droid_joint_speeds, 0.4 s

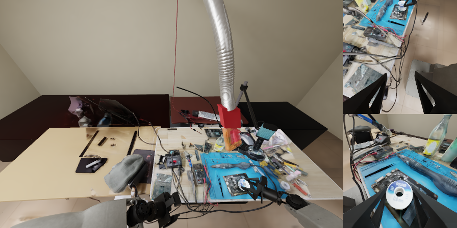R joints 24 -57 10 88 -38 15 38, 422 -393 53, 60 70 -40, 76 -65 -1, 56. L joints 35 62 -88 -126 40 27 -2, 302 38 123, 22 -66 -72, -95 -31 -1, 63. Torso joints -219. Base. Camera 152 63 814, 78 -2 -63, -2 -100 1

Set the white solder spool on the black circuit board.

[-0.05, 0.00, 0.01, -0.01, 0.04, 0.00, 0.00, 0.83, 0.00, 0.00, 0.00, 0.00, 0.00, 0.00, 0.00, 0.28, 0.000, 0.000, 0.000, 0.000]
